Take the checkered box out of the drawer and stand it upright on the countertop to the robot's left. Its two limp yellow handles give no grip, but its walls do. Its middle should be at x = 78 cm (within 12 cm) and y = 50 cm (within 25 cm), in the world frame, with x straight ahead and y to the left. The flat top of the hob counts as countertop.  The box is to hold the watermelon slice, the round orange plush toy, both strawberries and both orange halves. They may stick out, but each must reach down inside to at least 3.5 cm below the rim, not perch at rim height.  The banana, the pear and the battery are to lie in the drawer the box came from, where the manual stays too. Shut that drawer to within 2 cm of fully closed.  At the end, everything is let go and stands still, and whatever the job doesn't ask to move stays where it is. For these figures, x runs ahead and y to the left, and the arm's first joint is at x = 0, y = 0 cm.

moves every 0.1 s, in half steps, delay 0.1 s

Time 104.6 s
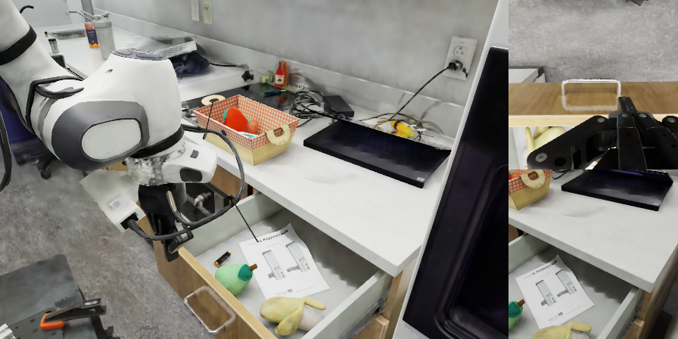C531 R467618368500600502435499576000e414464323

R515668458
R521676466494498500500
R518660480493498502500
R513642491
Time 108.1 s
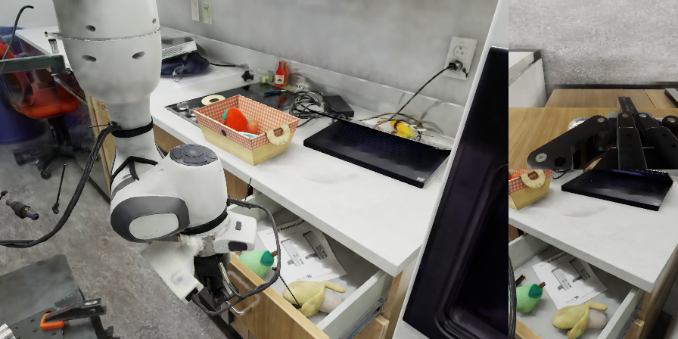C531 R490649379507600507434500575000e447486351

R630516612510502486500
R629518609510502486500
R625522608510502486500
R624526606510500486500
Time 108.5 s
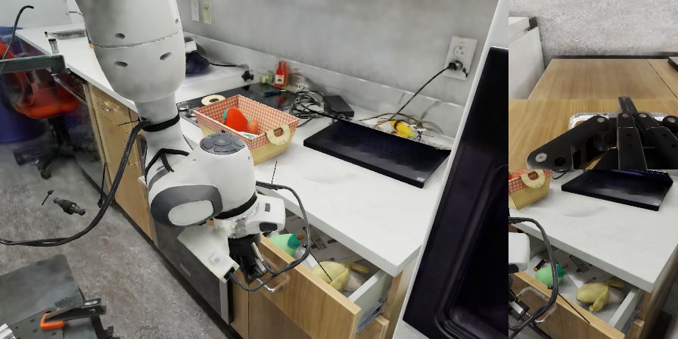C531 R506648393514598513434500575000e450491354

R620530603509500488500
R615534598507500489500
R588540574503500495500
R571540560
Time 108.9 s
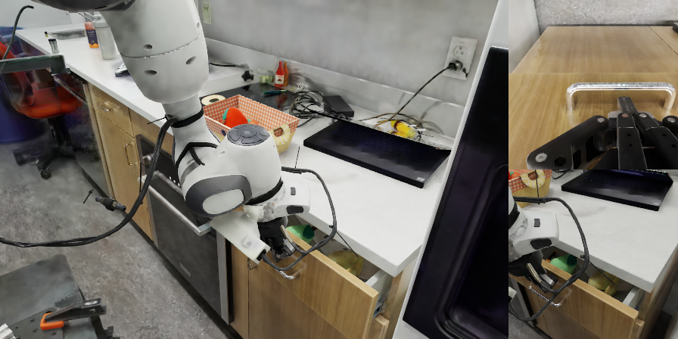C531 R520647406519596518434499575000e453496357

R561534551
R551530542
R538528530
R528528522
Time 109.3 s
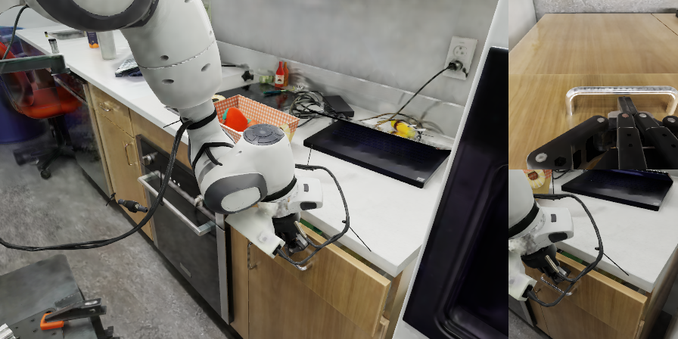C531 R527648412521596520434499575000e455501359

R519528515
R514528510
R512526509
R513524507
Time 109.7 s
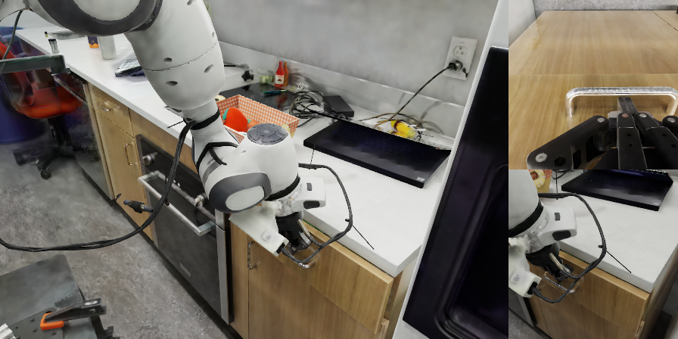C531 R527649412520596520434499575000e456502360

R513522507
R511516507
R507508506
R500500500
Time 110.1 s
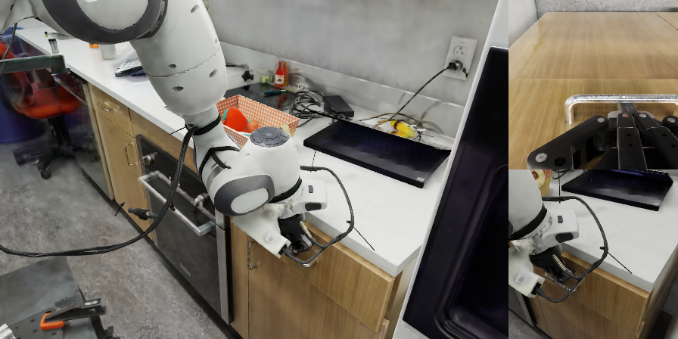C531 R529651413520596518434500575000e456504361

R500500500
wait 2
R497494497
R495488497
R495482495
R493478494
R492468492
R488458491
R486448488
R485438486
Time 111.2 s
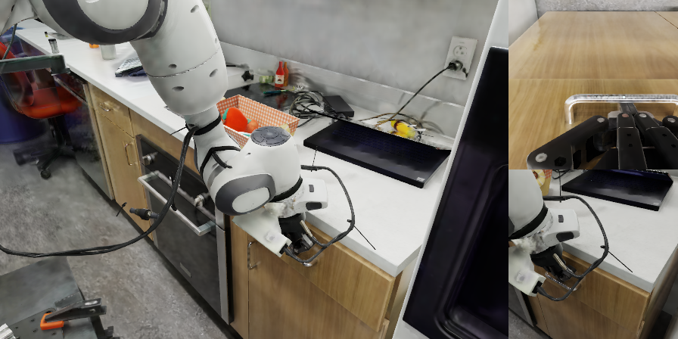C531 R529651413521596518434500575000e455503361

R470444474
R454456461
R441474450
R434490444
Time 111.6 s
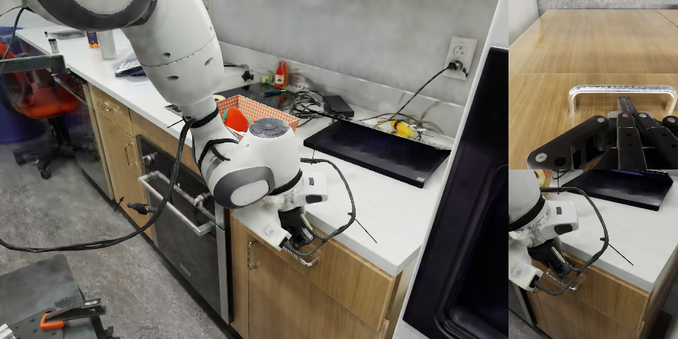C531 R527646411521596518434501575000e454500360

R440512452
R450528460
R461542467
R462558470
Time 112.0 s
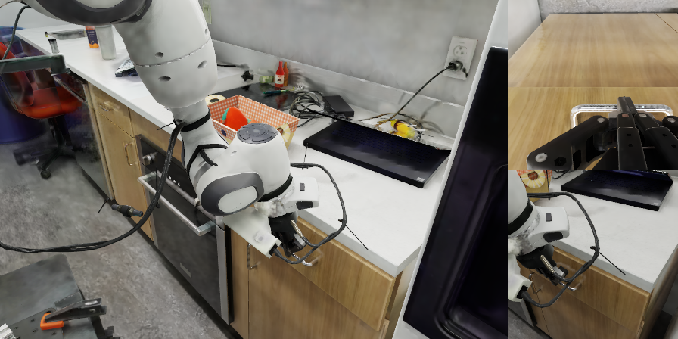C531 R524647409523595519435501576000e454499359

R464558470
R464558470497498505500
R464558470496496507500
R462558470494496507500
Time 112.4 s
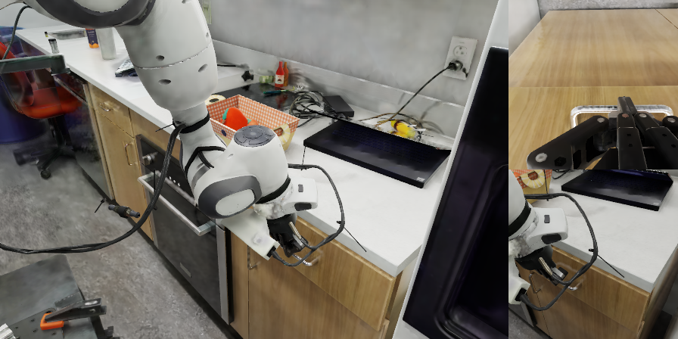C531 R525647409524595520435501576000e455499358

R463558468494496507500
R462558470494496507500
R462558470494496507500
R462558470494496507500
R462558470494496507500
R462558470494496507500
R462558470494496507500
R462558470494496507500
R462558470494496507500
R500500500500500500500
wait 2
R495502495
R492504492
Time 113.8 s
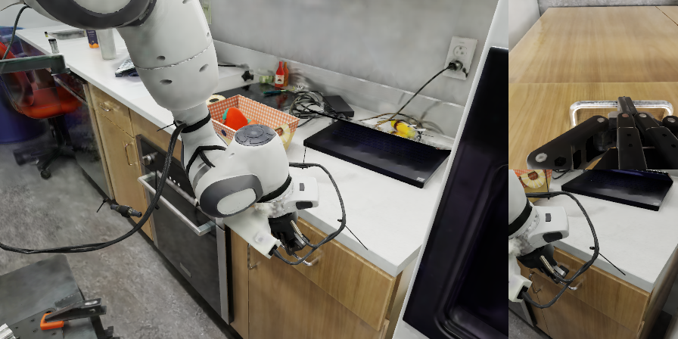C531 R526647410525595520435501576000e455500359

R492504492
R487498486
R482490483
R472490474497500503500
R461490465497498505500
R453490459494498509500
R450488454494498509500
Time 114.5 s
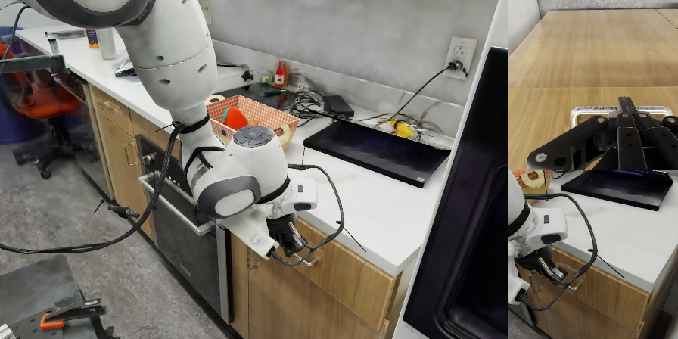C531 R523648408523595519435501576000e454499358

R459482465496498507500
R472476474497498505500
R480474482
R483474487
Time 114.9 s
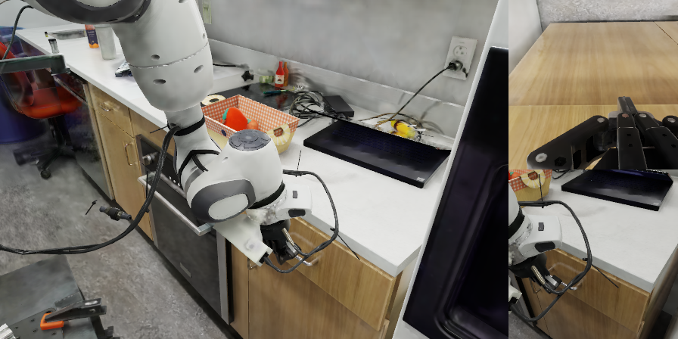C531 R520649405521596517435500576000e454498358

R485474488
R484476490
R486478490
R489482493
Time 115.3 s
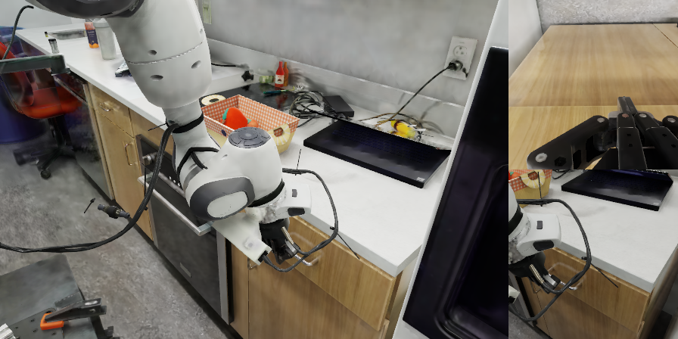C531 R519647404520596517435500576000e453496357

R495490497
hold
hold
R504506501
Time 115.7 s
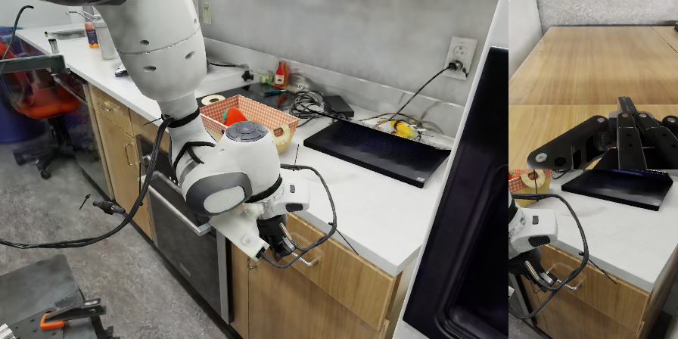C531 R518645403520597517434500576000e452494356

R504506501
R503506503
R503506503
R503506503
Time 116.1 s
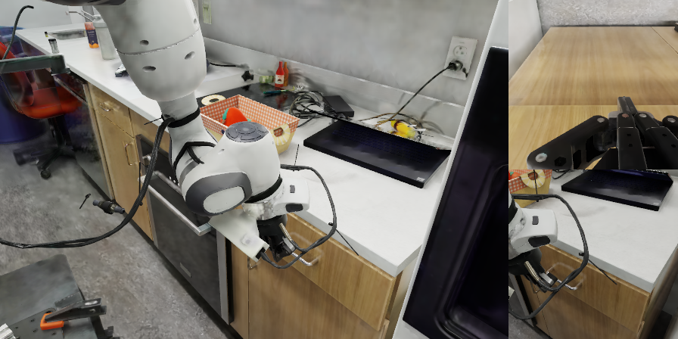C531 R518645403520597517435500576000e452494356

R503506503
R503506503
R503504503
R505504503
R505502505
R505500505
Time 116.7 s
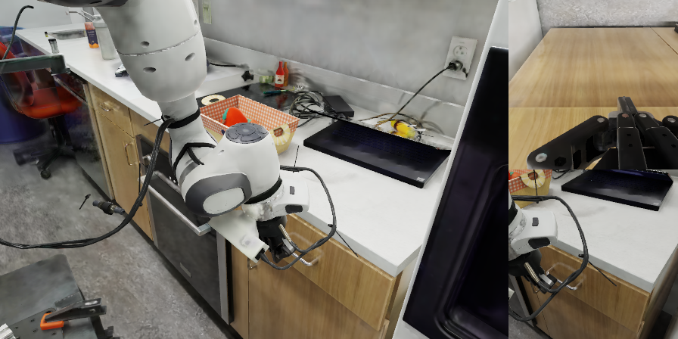C531 R518646403519597517435500576000e452494356

R505500503
R503500503
hold
hold
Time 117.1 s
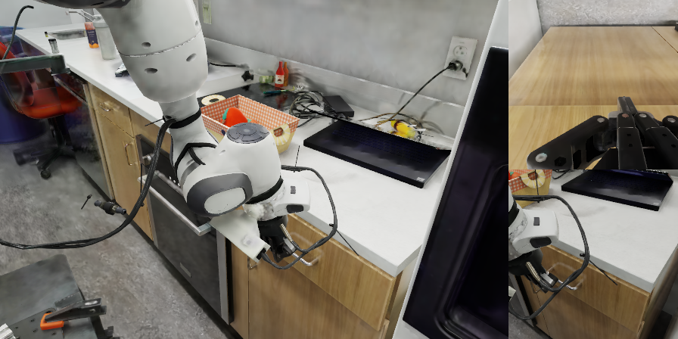C531 R518646404520597517435500576000e452495357

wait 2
R507522506503498497500
R513544514503498495500
R523554522506498493500
R530558526505500495500
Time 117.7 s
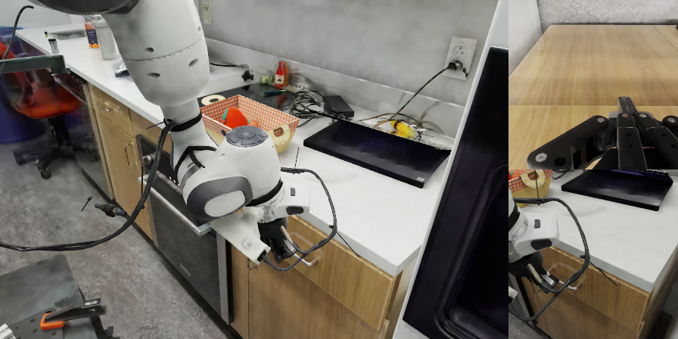C531 R519650405521596518434501575000e454499358

R536542530505500497500
R541524533
R539510533
R536502530
